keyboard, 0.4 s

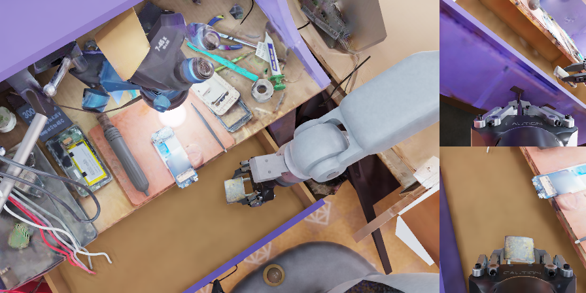R 39 1058 179, -44 90 -6, -21 -4 98, 52. L -7 1102 -21, -8 46 89, 62 -67 40, 6. Camera 1025, 0 97 25, 100 0 0

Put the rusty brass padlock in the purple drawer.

R> d16 f45 s1 q1 l2 x41 L> x6
